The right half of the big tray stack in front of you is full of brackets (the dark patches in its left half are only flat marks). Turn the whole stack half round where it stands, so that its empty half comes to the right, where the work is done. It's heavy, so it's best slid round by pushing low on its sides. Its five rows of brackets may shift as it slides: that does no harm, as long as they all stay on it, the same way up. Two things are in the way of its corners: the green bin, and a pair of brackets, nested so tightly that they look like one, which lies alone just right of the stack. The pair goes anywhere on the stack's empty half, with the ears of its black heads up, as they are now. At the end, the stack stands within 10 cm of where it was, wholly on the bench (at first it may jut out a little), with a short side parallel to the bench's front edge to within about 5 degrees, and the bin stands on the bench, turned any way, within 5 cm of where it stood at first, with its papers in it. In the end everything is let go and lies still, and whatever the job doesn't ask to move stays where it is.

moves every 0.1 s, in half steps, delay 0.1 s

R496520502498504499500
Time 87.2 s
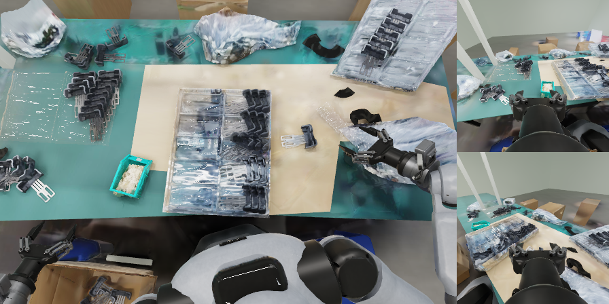C573 R591718331447557562576501565090e632689195 L382718267507559580600501490090e427685133

R492542507497510498500
R484572508491518496500e502476491
R477590510489522494500e508466496
R470590503487520490492
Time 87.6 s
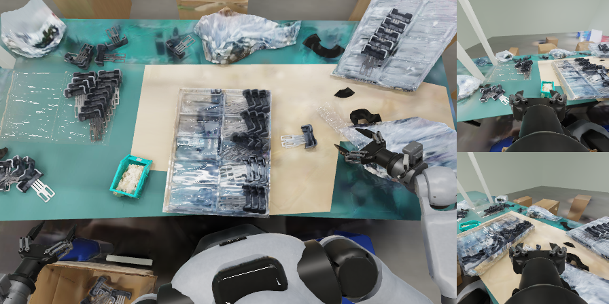C573 R591730334458562567585500553090e632687195 L382718267507559580600501490090e427685133

R470578503487520490492
R470570507488520489483e520492533
R471570508488522489487e529486547
R470576503486524492491
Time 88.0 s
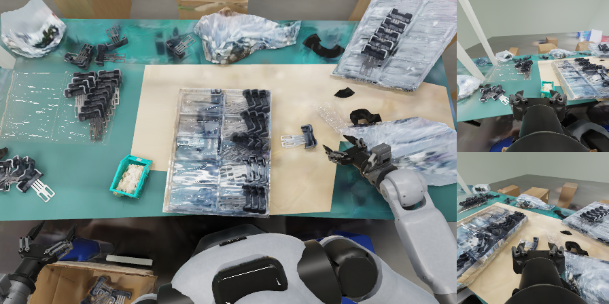C573 R588744336473569567592497539076e635687200 L382718267507559580600501490090e427685133

R472576504486526495500
R470584510489528502500e531512581
R469596514487528507500e532506597
R483584512491516506500
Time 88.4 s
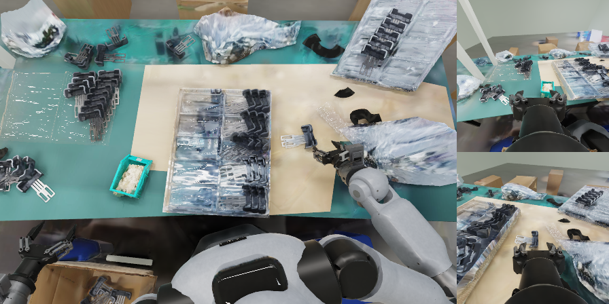C573 R583760338489575565598498519071e640688213 L382718267507559580600501490090e427685133

R493558515
R500530507e514476538
R502510504e512476524
R503504500
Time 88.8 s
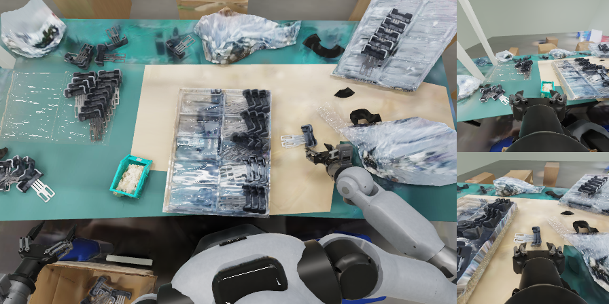C573 R581770340490576564599500515071e643687223 L382718267507559580600501490090e427685133

R506502499
hold
hold
hold
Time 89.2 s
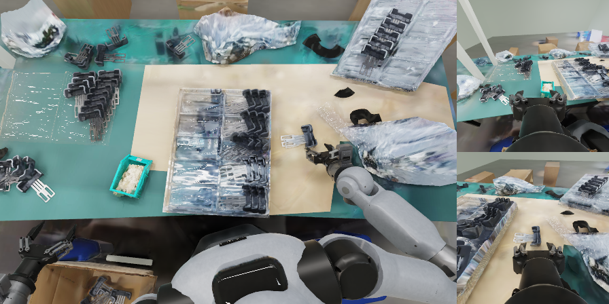C573 R582770340490577564599500515071e644686225 L382718267507559580600501490090e427685133

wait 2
R500516507
R497532513499496502500
R498540516e512478554
R499542517e512478560
R499544512
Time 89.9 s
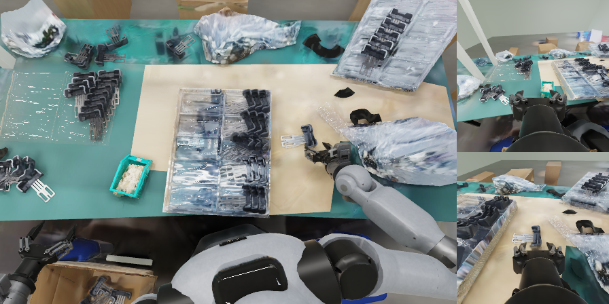C573 R581777343489576564599501517071e645684232 L382718267507559580600501490090e427685133

R499542514
R499536514
R499534514
R500520507498500499460
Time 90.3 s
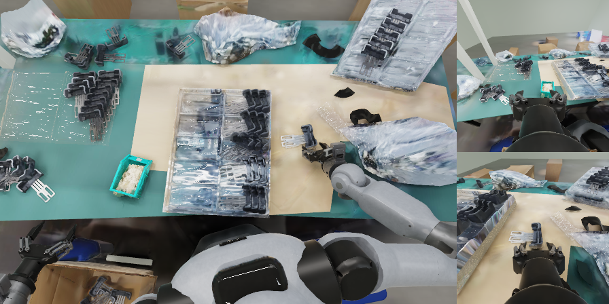C573 R581785346489577563599501517071e646683240 L382718267507559580600501490090e427685133

R500506503500500497460
R500500500501500498460
R497500500500500500460
R497498500500500500464
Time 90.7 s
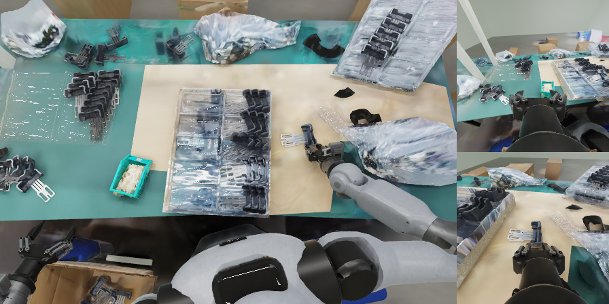C573 R581786346490577563599500516036e646683242 L382718267507559580600501490090e427685133

R497498500500500500464
R499498502500500500464
R497498500
hold
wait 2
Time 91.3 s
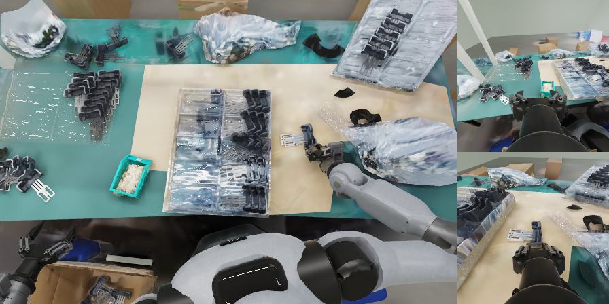C573 R581785346490577563599500516036e646683241 L382718267507559580600501490090e427685133

hold
R500480500
R500458500
R496428502505496506490
R493410500509494512490
R487392497512484514490
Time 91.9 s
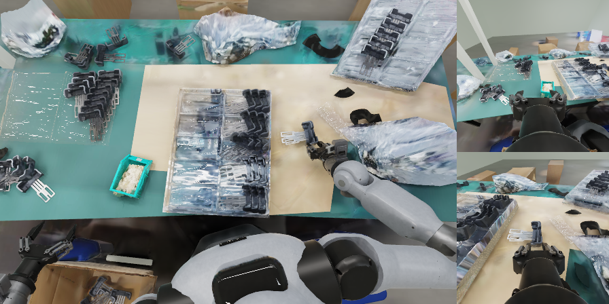C573 R580775346486576564598503519036e645683235 L382718267507559580600501490090e427685133

R475378496514472518490
R474374495517470518490
R475374493516470515490e493462450
R454386488513464513490e502452481
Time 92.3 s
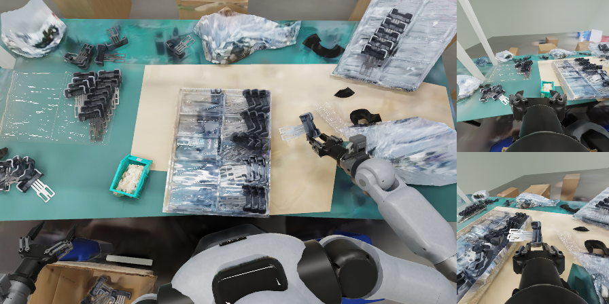C573 R573751344463566565591513539036e643682219 L382718267507559580600501490090e427685133

R437396484513460510490
R411426478510460507490
R395450473509462504490
R380478466506462502490e518468572
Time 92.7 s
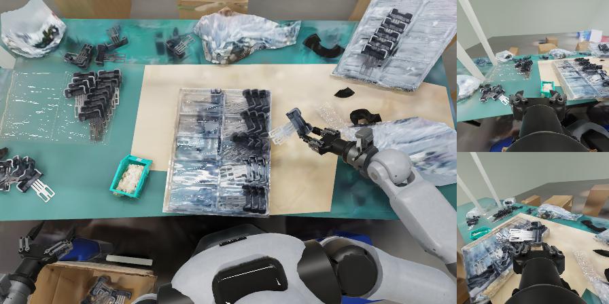C573 R555733339439558554573515566036e645675223 L382718267507559580600501490090e427685133

R375494465503464502490e518464592
R375506463498466499490
R378508462498466496490
R375506463496466495490
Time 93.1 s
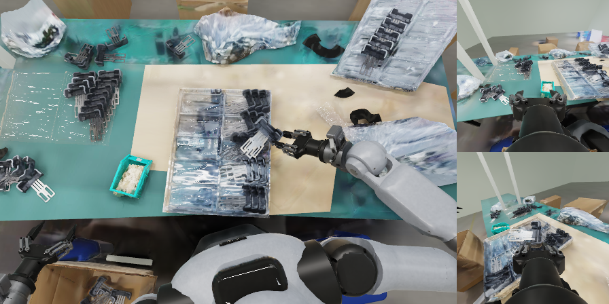C573 R529732332428558538555513583036e646670244 L382718267507559580600501490090e427685133

R377506464495468494490
R377506464494468491490
R380506466496470489490
R382508470496472489490
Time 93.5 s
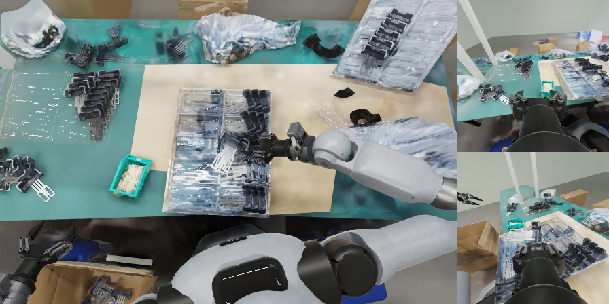C573 R506733325425563521538515591036e641664271 L382718267507559580600501490090e427685133

R381510472496472489490
R393540476496470489490
R405570480496470489490
R431594488496476489490
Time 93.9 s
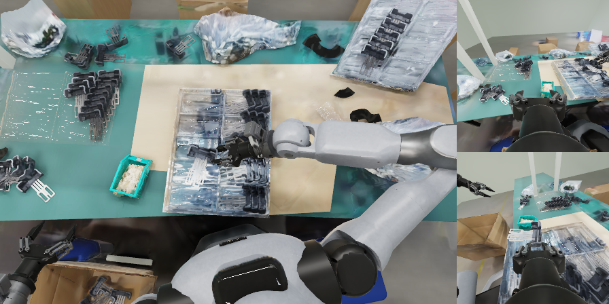C573 R483739318428569502518515597036e622658300 L382718267507559580600501490090e427685133

R449604491496478489490e398506578
R472590497496486489490e422506553
R486570505497492490490
R494550505496498495490
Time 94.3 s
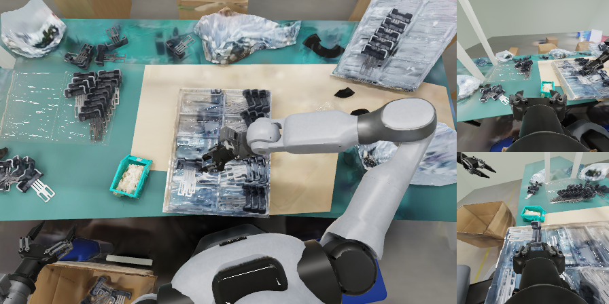C573 R474756316433574491505517598036e604659315 L382718267507559580600501490090e427685133

R495544504498502496490
R496542502
R497540500
R500540503
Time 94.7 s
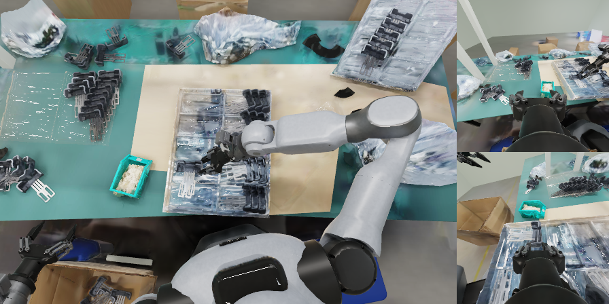C573 R472766315435576490505518598036e599663318 L382718267507559580600501490090e427685133

R502538504
R502524504
R502510504
R501502506500500500516
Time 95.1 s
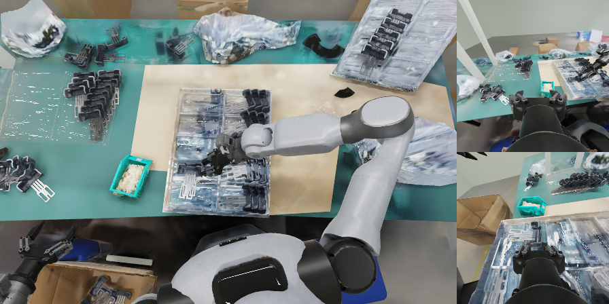C573 R472770315435576490505518598036e598665319 L382718267507559580600501490090e427685133

R500502503500500500516
R500502503500500500515
R500502500500500500505
hold
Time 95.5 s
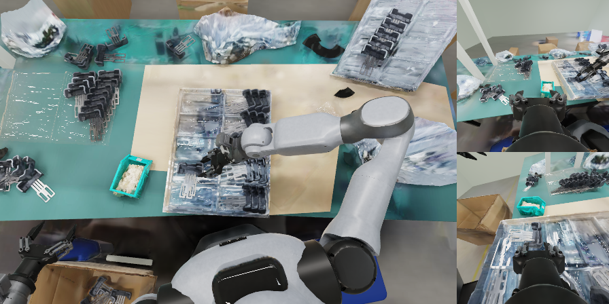C573 R472770316435576490505518598051e598665319 L382718267507559580600501490090e427685133

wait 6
R509482502 L505514514502502501500
R518462503 L509528527504506501500
R528432506502500504500 L522550550504510501500e463482512
R531414506504500508500 L526564562504510501500e447478520
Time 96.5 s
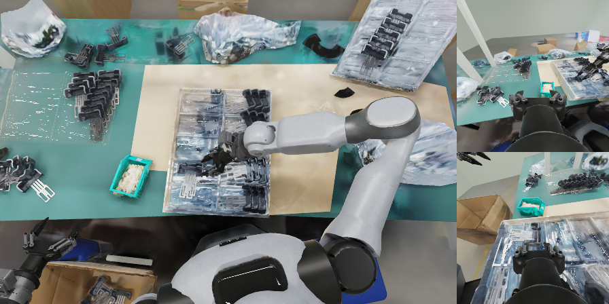C573 R475766317435576490506518598051e602663317 L383722271509557581599503488090e424686134

R533396515506508512500 L530564553498510499500
R531388521505516516500 L523550543497508498500
R539386532504522518500 L513528533497506500492
R544390541505524516500 L509520522497502500492
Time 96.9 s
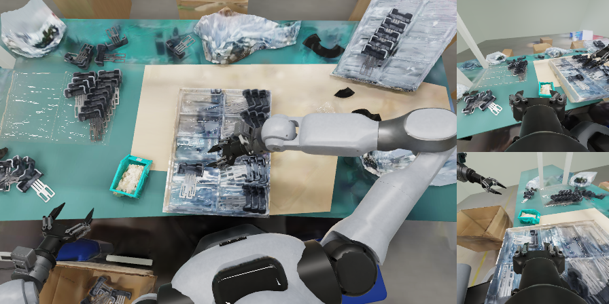C573 R482746321428570498513516598051e617657306 L387732281514557581598503482089e415683138

R561420562503524515491 L509520524497502500478e467478517
R576450575502524514491 L514526531496504499482e455474526
R590480589500526510484 L516534532491506498471
R592494593500524507489 L516534532491504498480
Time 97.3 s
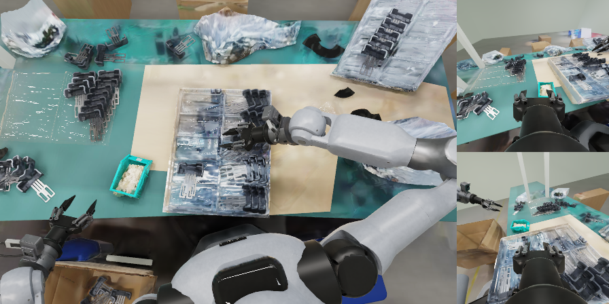C573 R496733334423562512528516595042e631658289 L389736287515560579598502480065e407680143

R594500594496524505485 L513526533493502500475
R594498594496524502490 L513522530493502500484e459478534
R596496596494524498485 L511518526494504498487e460474532
R596496596492524497489 L508520519496504499494
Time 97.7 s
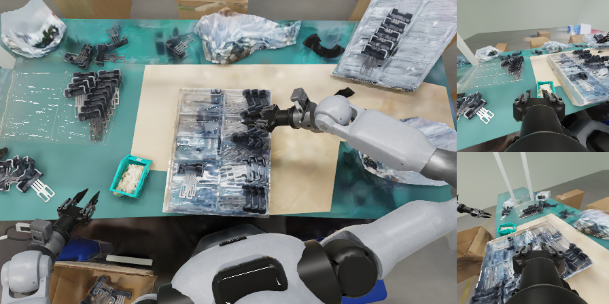C573 R517733355425562524544520587023e638661280 L393742294518564575597500477036e397677151

R594500597494528495485 L511532536494502501500
R594506597492528494490 L523548553490504500500
R586530588490530490486 L530560566494508501500
R580554583488534489491 L526570568499506502500
